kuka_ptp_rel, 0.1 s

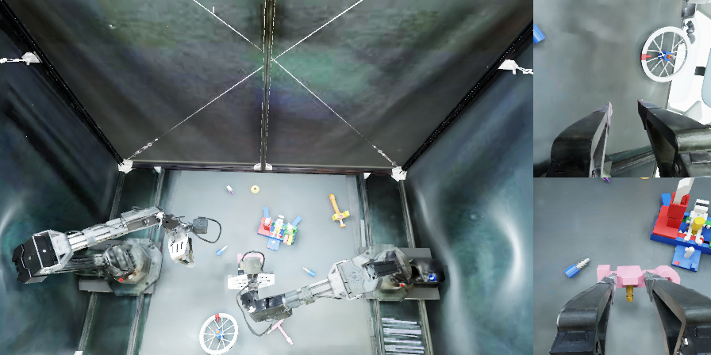R joints 18 37 -14 -55 84 120, 16 43 120, 82 14 -56, 11 -99 -8, 25. L joints 33 -28 50 -41 67 30, 1 232 161, -47 -39 -79, -80 -20 57, 26. Camera -202 5 1269, 43 -2 -90, 2 -100 3

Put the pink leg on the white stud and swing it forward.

R: PTP_REL {A1 -2.00, A2 -1.82, A3 1.04, A4 2.98, A5 -1.24, A6 -1.00}
R: GRIP(0.0)
L: PTP_REL {A1 -0.10, A2 0.16, A3 -0.08, A4 -0.02, A5 -0.08, A6 -0.02}
